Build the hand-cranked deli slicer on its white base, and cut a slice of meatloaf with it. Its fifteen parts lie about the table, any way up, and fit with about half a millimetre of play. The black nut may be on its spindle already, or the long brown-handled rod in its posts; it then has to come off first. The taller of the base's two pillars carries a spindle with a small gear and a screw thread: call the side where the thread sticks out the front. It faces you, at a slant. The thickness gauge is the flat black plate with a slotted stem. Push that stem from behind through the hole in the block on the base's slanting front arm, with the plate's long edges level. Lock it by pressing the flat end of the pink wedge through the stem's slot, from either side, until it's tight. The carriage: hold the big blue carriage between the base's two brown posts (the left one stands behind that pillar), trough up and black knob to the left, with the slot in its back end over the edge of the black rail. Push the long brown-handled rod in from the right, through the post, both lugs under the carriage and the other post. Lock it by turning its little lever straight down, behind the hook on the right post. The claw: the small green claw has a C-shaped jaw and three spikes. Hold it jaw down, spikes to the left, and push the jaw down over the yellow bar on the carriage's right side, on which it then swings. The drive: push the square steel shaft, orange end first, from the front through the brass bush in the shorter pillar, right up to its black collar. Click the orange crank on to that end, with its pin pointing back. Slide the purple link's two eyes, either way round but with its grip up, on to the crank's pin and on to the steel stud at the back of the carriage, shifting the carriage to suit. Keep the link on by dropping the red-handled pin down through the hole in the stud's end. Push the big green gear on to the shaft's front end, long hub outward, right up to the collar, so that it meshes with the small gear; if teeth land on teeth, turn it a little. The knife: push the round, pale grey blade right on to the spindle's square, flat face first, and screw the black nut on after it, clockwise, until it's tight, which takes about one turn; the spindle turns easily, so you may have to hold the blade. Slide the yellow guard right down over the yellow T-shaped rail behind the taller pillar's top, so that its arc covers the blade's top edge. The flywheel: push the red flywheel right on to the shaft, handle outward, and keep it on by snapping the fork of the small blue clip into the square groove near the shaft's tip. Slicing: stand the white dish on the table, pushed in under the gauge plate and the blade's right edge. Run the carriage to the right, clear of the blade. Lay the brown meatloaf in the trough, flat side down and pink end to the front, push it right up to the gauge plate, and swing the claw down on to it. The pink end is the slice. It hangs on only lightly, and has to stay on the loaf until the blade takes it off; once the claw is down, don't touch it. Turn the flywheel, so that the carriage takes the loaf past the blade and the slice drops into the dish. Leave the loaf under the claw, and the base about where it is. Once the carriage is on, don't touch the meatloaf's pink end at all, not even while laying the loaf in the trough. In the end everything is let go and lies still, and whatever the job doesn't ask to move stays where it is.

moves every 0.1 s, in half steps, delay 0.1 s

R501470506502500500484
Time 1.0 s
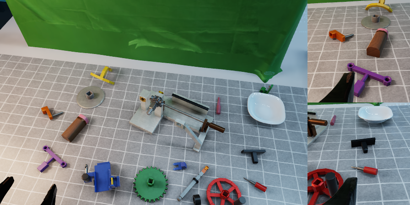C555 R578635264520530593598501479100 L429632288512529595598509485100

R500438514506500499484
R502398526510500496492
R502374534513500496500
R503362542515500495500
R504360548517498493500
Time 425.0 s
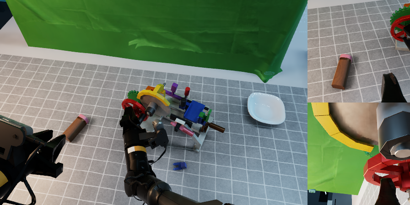C555 R482641344484515598522597488031 L448606306529554579594501465027

R481376483516478473500 L557538510457486453500
R492340487521476472500 L575550513443482443500
R500302486534476472500 L585560510434478438500
R507264484546476472500 L590564505428474437500
R517228481558478474500 L589562501427472440500
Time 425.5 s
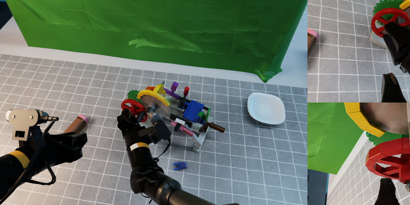C555 R483640342474530592545588484032 L460613309541564565591462480027

R525198479567480476500 L591560498425470442500
R536214473567484474500 L592560494424468446500
R544250464560486469500 L594558492422466449500
R549356457537490457500 L594558490421466453500
R545412454524490449500 L591556488419464455500
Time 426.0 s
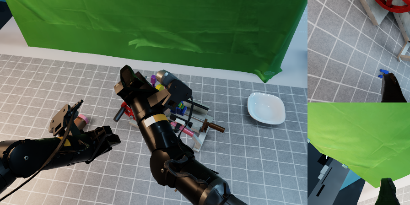C555 R490583338464496593560575527031 L480626311557572540565431533027

R547426445521490446500 L591556486417464458500
R552426440523492445500 L593556484416462460500
R558430435525494443500 L593556484416462462500
R561434432526498441500 L592554482415462466500
R564444426526500439500 L588554483415462468500
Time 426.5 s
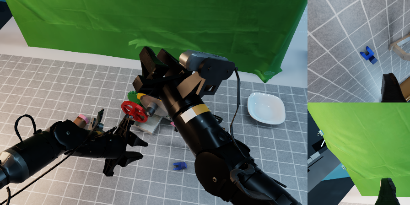C555 R504562327458490590580543541031 L497636311568571520530449580027

R566450424526502439500 L588554481416462470500
R574470422520506438500 L578550480423466475500
R580486421515508436500 L570544482429470478500
R584534435499512445500 L560536481448480483500
R584576449484514454500 L554534483463488488500
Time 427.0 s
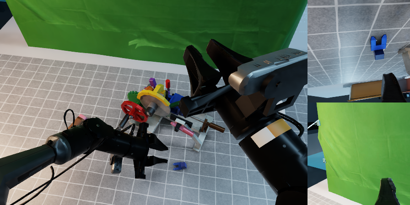C555 R522550311460490591591502541031 L511647311576565506501490599027

R581614464468516467500 L538522483478496492500
R576632470459516477500 L522510484487500496500
R574634469456518483500 L512504486491502497500
R573632465457518487500 L508502486494502499500
R572630457458520489500 L506502489494502499500
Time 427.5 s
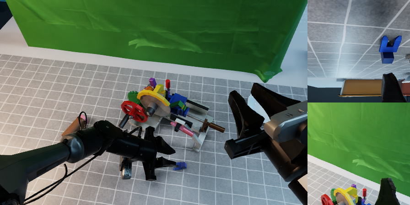C555 R540570304473515595595492529031 L515649310577563504497496600027

R571630453458520491500 L506504487494502499500
R570630447458520493500 L506504489494504499500
R569628443458520493500 L506504487496504499500
R561620443461520495500 L506504487494504499500
R553612444463518496500 L504506487494504499500
